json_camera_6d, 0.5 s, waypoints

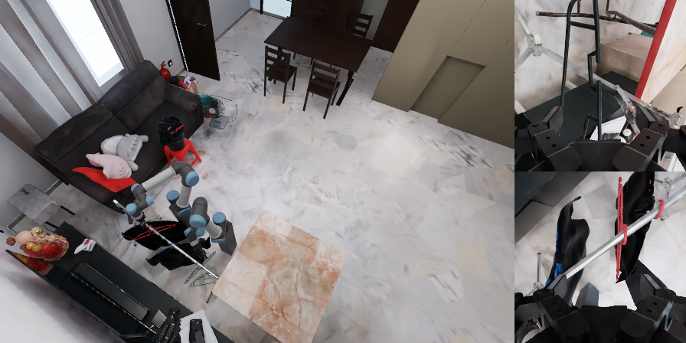R -936 426 2148, 0 53 85, -36 -79 50, 85. L -479 776 2305, 45 88 16, 62 -18 -76, 85. Camera 3115, 0 -52 -85
{"right": {"position": [-0.936, 0.426, 2.148], "rotation": [-0.934, 0.305, -0.188, -0.358, -0.792, 0.495], "gripper": 0.085}, "left": {"position": [-0.479, 0.776, 2.305], "rotation": [0.637, -0.446, 0.629, 0.625, -0.180, -0.760], "gripper": 0.085}}

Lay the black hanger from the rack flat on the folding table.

{"right": {"position": [-0.936, 0.426, 2.148], "rotation": [-0.934, 0.305, -0.188, -0.358, -0.792, 0.495], "gripper": 0.085}, "left": {"position": [-0.469, 0.793, 2.309], "rotation": [0.634, -0.450, 0.629, 0.624, -0.183, -0.760], "gripper": 0.085}}
